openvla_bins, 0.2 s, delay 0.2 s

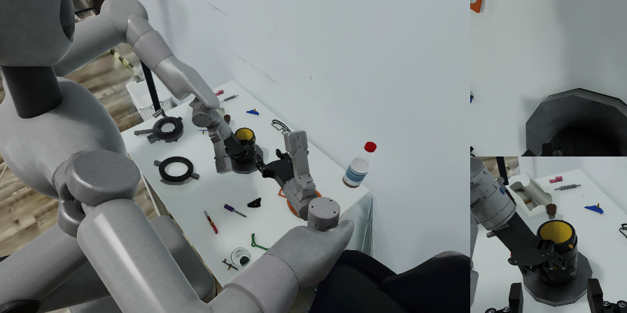R 94 2 782, -32 -51 80, 94 -25 21, 50. L 32 -1 1021, 50 52 69, -86 33 38, 7. Camera 878, 0 -63 -78

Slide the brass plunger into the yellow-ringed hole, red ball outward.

128 128 128 128 128 128 182 129 127 128 128 128 127 79
